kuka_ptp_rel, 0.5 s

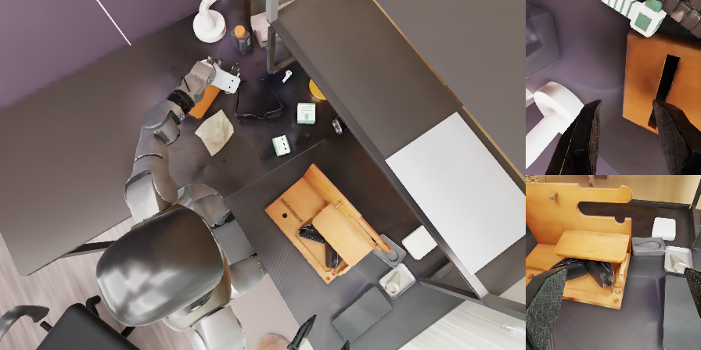R joints 23 -19 -67 -36 30 42 73, 165 -279 207, 88 37 -28, 37 -93 -5, 82. L joints -28 59 -11 49 37 9 -41, 272 470 34, 35 45 -82, -74 -40 -54, 36. Camera 157 -12 875, 8 14 -99, 86 -50 0

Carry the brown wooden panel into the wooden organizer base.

L: PTP_REL {A1 -1.11, A2 -1.06, A3 -0.51, A4 3.05, A5 0.50, A6 -1.29, A7 1.69}
L: GRIP(35.3)
